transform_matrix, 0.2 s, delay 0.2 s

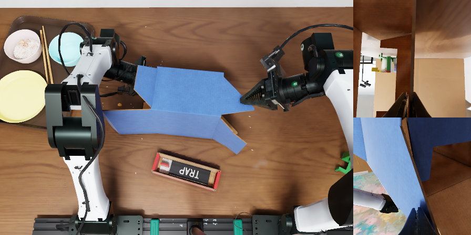R 297 -111 239, 0 83 -56, 0 -56 -83, 0. L 399 95 116, -7 -87 -49, 100 -10 3, 3. Camera 18 52 908, 33 1 -94, 0 -100 -1
right matrix: 1.000 0.004 -0.002 0.297 0.004 -0.565 0.825 -0.111 0.002 -0.825 -0.565 0.239; gripper: 0.000
left matrix: 0.070 0.995 -0.071 0.399 0.486 -0.096 -0.868 0.095 -0.871 0.026 -0.491 0.116; gripper: 0.003

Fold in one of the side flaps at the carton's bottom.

right matrix: 0.999 -0.043 -0.005 0.294 -0.014 -0.439 0.898 -0.090 -0.041 -0.897 -0.440 0.182
left matrix: 0.055 0.993 -0.100 0.395 0.573 -0.114 -0.811 0.103 -0.817 -0.012 -0.576 0.088; gripper: 0.000
